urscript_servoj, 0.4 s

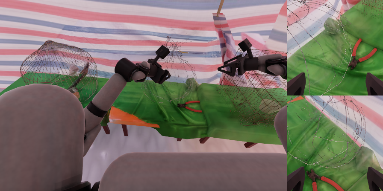R joints -4 52 24 -111 26 38 -61, 590 -349 413, 66 56 -50, 67 -74 5, 69. L joints -15 24 -25 -132 16 59 -22, 548 -39 400, 54 -70 -47, -81 -57 -9, 68. Torso joints 360. Base. Camera 64 62 735, 69 0 -72, 0 -100 1
servoj([-0.0680, 0.9051, 0.4259, -1.9350, 0.4552, 0.6635, -1.0605]) # right
rq_move(59) # right
servoj([-0.2635, 0.4249, -0.4294, -2.3102, 0.2816, 1.0222, -0.3864]) # left
rq_move(64) # left
set_torso([0.360])
set_base([0.000, 0.000, 0.0000])

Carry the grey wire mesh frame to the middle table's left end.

rq_move(56) # right
rq_move(63) # left
set_base([0.019, 0.005, 0.0053])
